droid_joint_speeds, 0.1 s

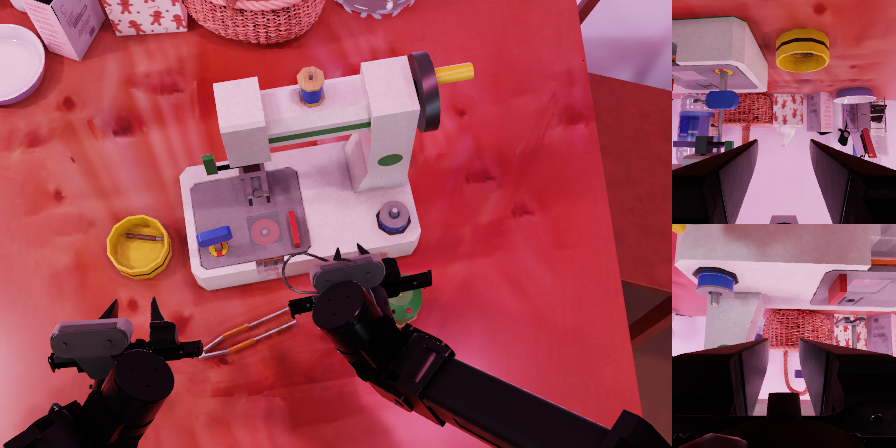R joints 49 85 45 2 34 22, 322 -70 142, 84 14 -52, -18 98 -2, 23. L joints -49 53 30 -19 -43 -32, 255 191 160, 87 4 -49, -5 100 -1, 44. Camera -13 -43 1106, 36 -1 -93, -3 -100 0

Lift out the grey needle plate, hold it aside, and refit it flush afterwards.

[0.12, 0.91, 0.52, 0.32, 0.10, 0.10, 0.72, 0.54, -0.44, 0.10, -0.42, 0.70, 0.49, 0.49]
